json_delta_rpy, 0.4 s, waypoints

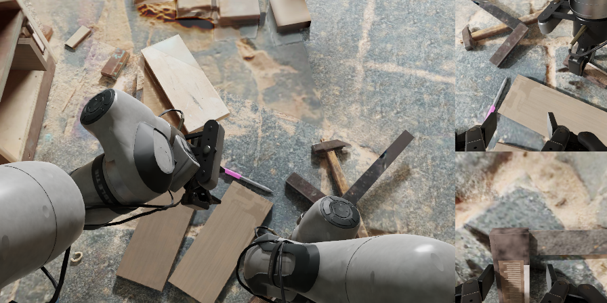R 293 -86 16, -24 14 -96, -52 -86 1, 67. L 438 88 178, 6 -50 -86, -100 -9 -1, 66. Camera 125 -3 1078, 40 9 -91, 22 -98 0

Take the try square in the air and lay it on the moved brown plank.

{"right": {"position": {"x": 3.8, "y": 3.8, "z": -3.9}, "rotation": {"roll": 0.1, "pitch": 0.0, "yaw": 0.0}, "grip": 0.15}, "left": {"position": {"x": 0.1, "y": 0.2, "z": -0.2}, "grip": 0.75}}
